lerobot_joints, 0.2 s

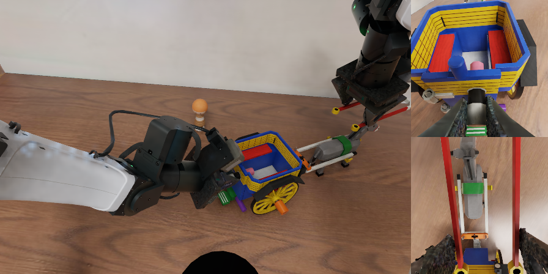R joints 1 120 125 -86 12 60, 425 -279 222, 15 -21 -97, -87 -49 -3, 57. L joints -32 94 37 24 23 20, 313 -30 111, 43 -75 -50, -89 -45 -9, 15. Camera -25 2 567, 70 4 -71, 9 -100 3
{"right_j1.pos": 1.3, "right_j2.pos": 120.0, "right_j3.pos": 125.3, "right_j4.pos": -86.5, "right_j5.pos": 11.5, "right_j6.pos": 60.4, "right_grip.pos": 62, "left_j1.pos": -31.7, "left_j2.pos": 94.4, "left_j3.pos": 37.5, "left_j4.pos": 24.1, "left_j5.pos": 23.4, "left_j6.pos": 19.6, "left_grip.pos": 16}

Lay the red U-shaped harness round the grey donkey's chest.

{"right_j1.pos": 1.7, "right_j2.pos": 124.6, "right_j3.pos": 129.7, "right_j4.pos": -86.3, "right_j5.pos": 13.6, "right_j6.pos": 63.7, "right_grip.pos": 57, "left_j1.pos": -31.7, "left_j2.pos": 94.4, "left_j3.pos": 37.5, "left_j4.pos": 24.1, "left_j5.pos": 23.4, "left_j6.pos": 19.6, "left_grip.pos": 10}
